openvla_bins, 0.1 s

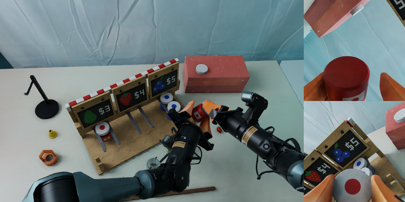R 172 16 646, -50 -48 72, 72 24 65, 46. L 136 33 666, 41 -67 62, -71 -66 -25, 62. Camera 746, 0 -60 -80

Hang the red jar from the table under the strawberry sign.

129 129 129 127 130 128 0 128 128 128 128 128 128 162
